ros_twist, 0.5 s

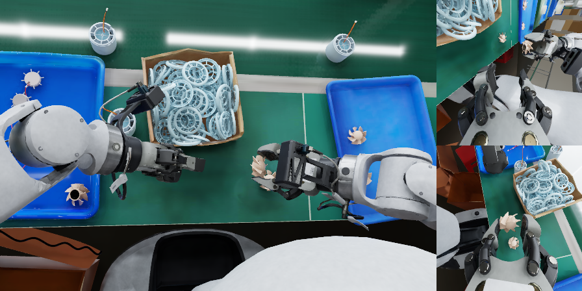R 252 -33 158, 20 78 -59, 97 -25 0, 44. L 252 100 174, -7 -84 -54, -5 -54 84, 45. Camera 152 181 863, 19 -19 -96, -3 -98 19

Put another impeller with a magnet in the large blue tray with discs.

right_twist: {linear: {x: -0.002, y: 0.056, z: -0.009}, angular: {x: -0.21, y: 0.04, z: 0.10}}
right_gripper: {position: 0.000}
left_twist: {linear: {x: 0.000, y: 0.000, z: 0.000}, angular: {x: 0.00, y: 0.00, z: 0.00}}
left_gripper: {position: 0.046}
